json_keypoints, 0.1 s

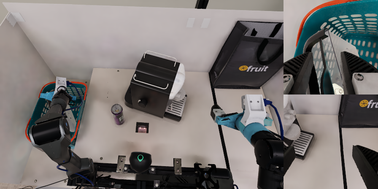R 206 -291 493, 79 -2 -62, 1 -100 5, 93. L 364 514 231, 43 53 -73, 21 -84 -49, 42. Camera -93 28 1072, 51 2 -86, 5 -100 1
{"right": {"points": [111.5, -288.1, 567.2, 205.3, -234.7, 490.1, 206.4, -347.5, 496.0]}, "left": {"points": [311.6, 450.3, 318.0, 370.2, 488.4, 215.7, 357.1, 540.4, 246.1]}}

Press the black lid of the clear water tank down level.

{"right": {"points": [111.7, -288.2, 567.2, 205.5, -234.9, 490.1, 206.5, -347.7, 496.2]}, "left": {"points": [317.0, 449.9, 326.8, 380.3, 487.5, 227.1, 366.3, 539.7, 257.1]}}
